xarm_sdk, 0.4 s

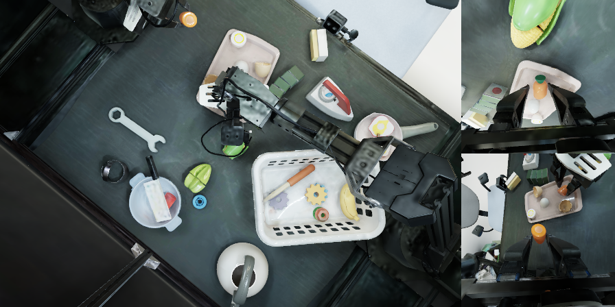R -51 -254 139, -34 56 -75, 93 8 -36, 26. L -5 -73 21, -9 -5 -99, 62 -78 -2, 41. Camera 159 42 757, -7 -5 -100, -62 78 0
right.set_servo_cartesian([-51.0, -253.7, 139.1, -154.3, -33.3, 80.2])
right.set_gripper_position(370)
left.set_servo_cartesian([-5.0, -72.5, 21.4, -178.9, 5.8, 38.6])
left.set_gripper_position(584)

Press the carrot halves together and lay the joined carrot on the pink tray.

right.set_servo_cartesian([-50.9, -253.6, 139.1, -154.3, -33.3, 80.2])
right.set_gripper_position(0)
left.set_servo_cartesian([-4.0, -75.2, 19.6, -179.2, 6.3, 38.7])
left.set_gripper_position(587)
